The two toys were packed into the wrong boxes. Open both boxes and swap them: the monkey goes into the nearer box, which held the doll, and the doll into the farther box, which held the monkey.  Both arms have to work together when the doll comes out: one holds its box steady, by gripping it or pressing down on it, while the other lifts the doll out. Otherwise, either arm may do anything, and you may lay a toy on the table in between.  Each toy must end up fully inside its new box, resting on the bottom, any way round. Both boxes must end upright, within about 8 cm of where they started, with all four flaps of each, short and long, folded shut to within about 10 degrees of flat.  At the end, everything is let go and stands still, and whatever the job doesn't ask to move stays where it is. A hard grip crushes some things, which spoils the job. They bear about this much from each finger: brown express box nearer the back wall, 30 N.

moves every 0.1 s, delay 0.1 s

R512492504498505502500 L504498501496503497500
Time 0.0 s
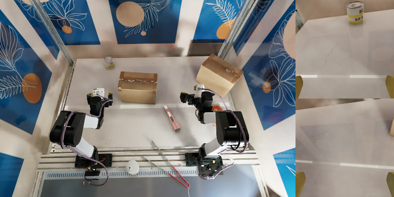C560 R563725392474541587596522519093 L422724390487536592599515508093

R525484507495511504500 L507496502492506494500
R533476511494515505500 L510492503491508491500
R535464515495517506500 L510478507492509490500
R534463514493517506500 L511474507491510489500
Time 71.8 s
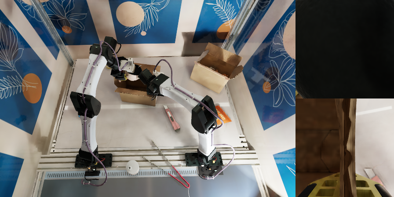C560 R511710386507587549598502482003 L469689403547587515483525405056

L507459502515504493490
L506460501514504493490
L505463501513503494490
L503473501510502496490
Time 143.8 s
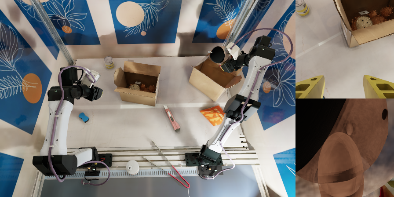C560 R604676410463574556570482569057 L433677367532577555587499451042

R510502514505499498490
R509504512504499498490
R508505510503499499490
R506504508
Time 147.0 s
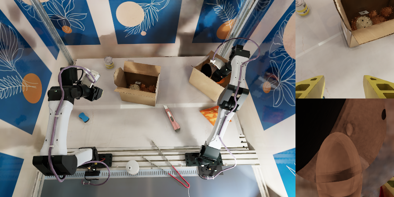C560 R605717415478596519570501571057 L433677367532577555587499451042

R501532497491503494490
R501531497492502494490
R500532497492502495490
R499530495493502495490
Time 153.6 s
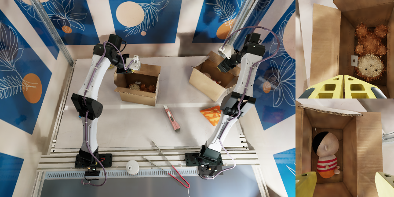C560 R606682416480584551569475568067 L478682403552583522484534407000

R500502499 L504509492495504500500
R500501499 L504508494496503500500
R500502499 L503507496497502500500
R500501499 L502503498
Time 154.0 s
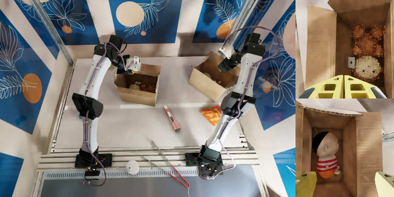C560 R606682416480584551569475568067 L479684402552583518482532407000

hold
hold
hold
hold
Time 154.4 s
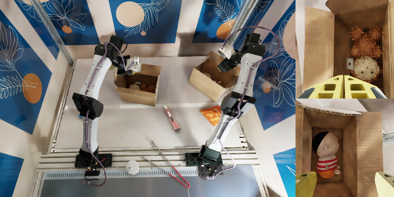C560 R606682416480584551569475568067 L479684401553583517481531407000

R494504505499500502491 L515499502503498501500
R488507511499500504491 L529497504506497502500
R485508515500500505484 L538496506509496503500
R484502516502500506482 L540495508510494503500
R486494516505500505482 L538493511511493502500
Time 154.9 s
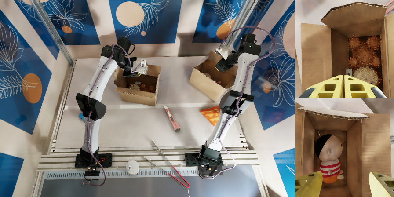C560 R602687418477585548569480569049 L489685398552584516477532408000

R487489517507500505483 L537491512512492502500
R491488514507500503489 L524491514510492501500
R490489516507500503482 L526492513510491500500
R489490518507499503482 L529492512510491498500
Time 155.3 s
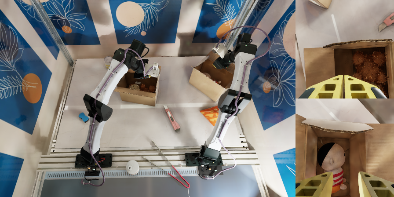C560 R598688421473583549570482569025 L502685395550584521475536410000

R486491520507499504488 L536492511511491498500
R489491517507499503500 L529492511510493497500
R487491520507500500491 L531492509510493497500
R485491525509501498495 L532491509511492496500
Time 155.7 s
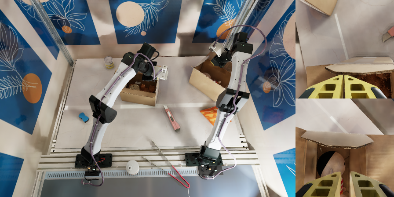C560 R594688425471581550569482570005 L513685393549583525476540412000

R482493531509502495500 L537492509512492496500
R489494525508502495500 L531493510510492496500
R490496526508504494500 L516507512503493497500
R492494527509505492500 L499518516497492498500
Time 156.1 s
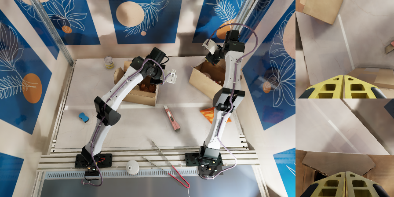C560 R586688432470579554567478571000 L523686390550582528476544414000

R488495530510505491500 L490529518492492499500
R489497525508504492500 L490526515493493499500
R498513513502504498500 L485512513495495498500
R510527502496505503500 L479502510497496498500
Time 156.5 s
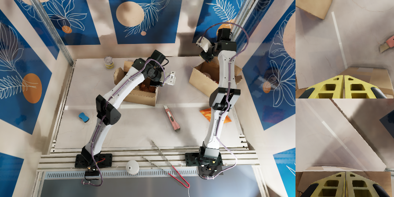C560 R579688438473577558565470570000 L521695391546586522477536409000

R514537493491505506500 L471494509497497499500
R514516494496505505500 L473488508
R519498488498503509500 L467485508499499498500
R523488481497501512500 L462488506497500499500
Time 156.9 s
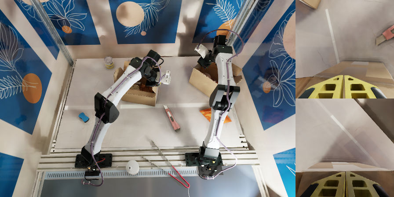C560 R580703435471583548568483571000 L514700393545588517479529406000

R527493478494501514500 L458497507494500500500
R528503476491500515500 L458502509492499500500
R520511482492499513500 L466508506492500501500
R511520486491497512500 L475514504491501501500
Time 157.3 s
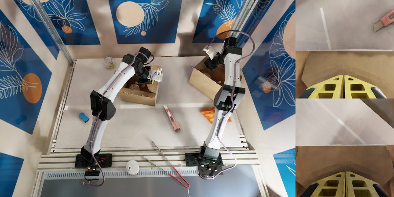C560 R589703430463581545573495568000 L503702396544589511481521404000

R506524491493497509500 L485520503491501501500
R507526496496497505500 L490523503491501501500
R506522495497498502500 L491516502493500501500
R505518492497498501500 L491514503495500502500
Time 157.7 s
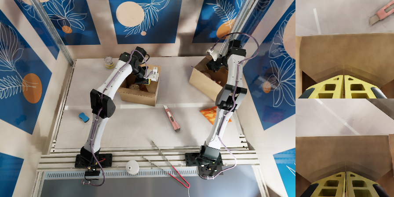C560 R591705429455578543572503570000 L500706397545589503479514403000

R511511485495500494500 L483501504501498506500
R518504477493501487500 L476488506507497509500
R523496471492502481500 L468475508512495512500
R522496472491502483500 L469475508511495511500
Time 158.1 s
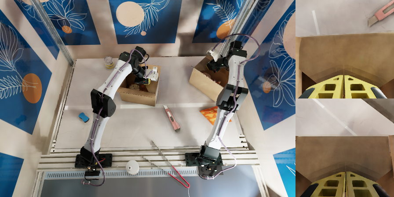C560 R591705429454577544571502571000 L499706398545589503478514403000

R528480466493503479500 L460464511515495509500
R533462462497502476500 L455452513519496505500
R538458455497502477500 L449447512518498499500
R539455453498501480500 L449447512516500493500
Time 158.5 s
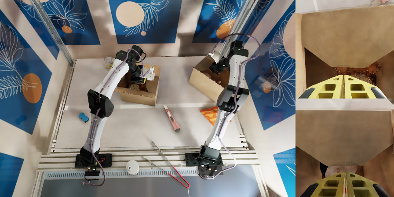C560 R596704422468586538572496570000 L490702399538592509479518404000

R539462456498501484500 L458456513513502490500
R539471456497501486500 L461467509509503489500
R537475456497501487500 L463473504506505489500
R534474457497500487500 L463473499505505489500
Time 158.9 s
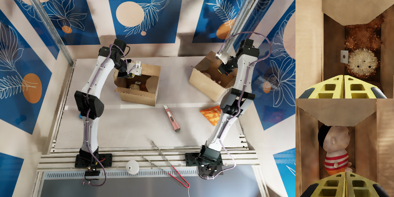C560 R607696413479590538572488568000 L476694403544588515481525405000

R535472456498500487500 L460471501507505488500
R535473456498500487500 L459472501508506488500
R534476456497500487500 L461474501508506489500
R536480458497500487500 L461480500508506489500
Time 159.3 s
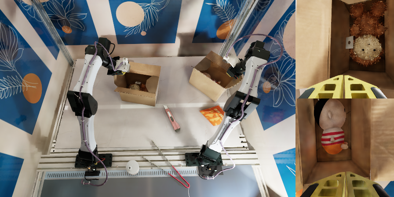C560 R617692404487592536572483568000 L463691407554583517482530406000

R538482461498501486500 L461485499508507488500
R538484463499501486500 L462490500508507488500
R537490464498501486500 L462499499506506489500
R537495466499500486500 L464508500504506490500
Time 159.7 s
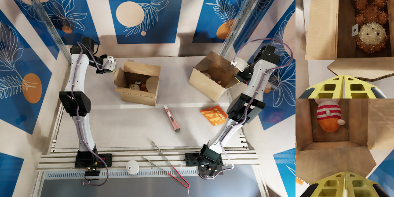C560 R627692394495594533572481567000 L449688409563575521483540410000

R533496472500500486500 L471514500502506491500
R523504482501500488500 L482528500497505495500
R514510490502499490500 L491537499493503499500
R507516495503499491500 L496543498491502502500
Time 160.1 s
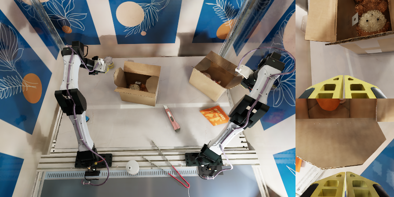C560 R633698387499596529572480567000 L439693411568570520482543412000

R508509497504500491500 L497537498491501503500
R496493504504499496500 L509518498494500505500
R482478510504499501500 L521498496497498506500
R476474510503498503500 L525488494498497506500
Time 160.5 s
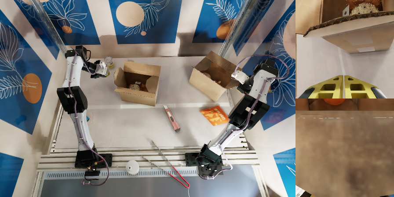C560 R632706386499596528571481568000 L440702411568572513480536409000

R471472516501499507500 L528479494499495508500
R469475517498500511500 L526468494501493509500
R477483511497501510500 L516466496503493508500
R474494511496501512500 L518473494501492510500
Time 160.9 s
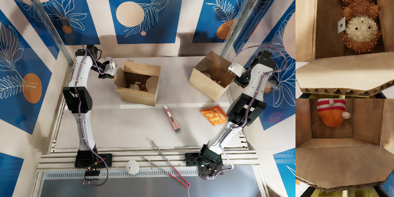C560 R625699395495595532569480569000 L452703409564576508476529407000

R471499512495501514500 L521484490496491513500
R475497514497501512500 L518489490495492512500
R473504517497501513500 L523494490495492513500
R472511515496501514500 L523503490493492513500
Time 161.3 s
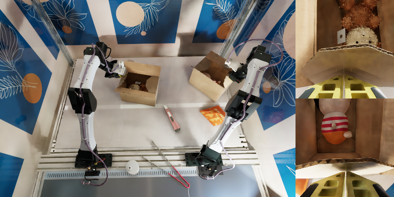C560 R619699402486594530570489570000 L461701407557582507476525406000

R476516513495502514500 L518513493492491513500
R480520510494502514500 L514520496492492511500
R486519503494502513500 L505526497490492510500
R490518500495502512500 L498529498489493510500
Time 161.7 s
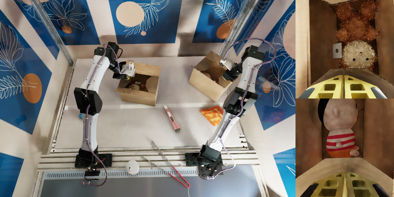C560 R613705407476593527571498570000 L471703404549587503475517405000

R493517497494501509500 L494520500492494508500
R495517496494501508500 L491515500494495507500
R492499503500500504520 L496497503503495508520
R489481510507500501520 L502478506511494508520
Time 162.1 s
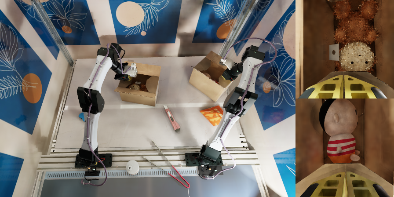C560 R612705408472592528572501569004 L472706404548588501477513404004

R486469513510499499532 L506466503515493510532
R485458514514499498521 L509455498517493510521
R487446514517499496531 L512449493518494509530
R490439511519499495521 L511446491517495507520
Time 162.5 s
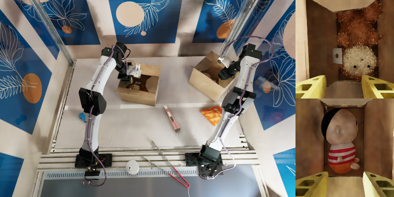C560 R608703411471591531571498571044 L476702403540591507476518405044

R493443507517499496511 L503456496514494505511
R496451503514500497500 L496467501511494503500
R498463501510500498500 L490476503508493502500
R499471500508501498500 L488477504507494501500
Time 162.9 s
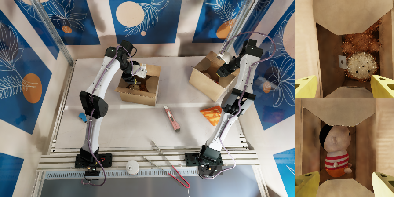C560 R607696414473588539570490571059 L482696401537592514474525407059

R499473499507501499500 L489477503507494501500
R498474499507500499500 L490477502507495501500
R498476499507500499500 L491478502506495500500
R499480499505500499500 L493484502505497500500
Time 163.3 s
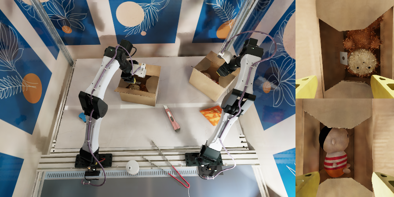C560 R606693414474587541570488570059 L480693401535592518476527407059

R500488500504500499500 L496494502502498500500
R501498501 L498502503
R501505500 L501505503
R501508499 L501505502
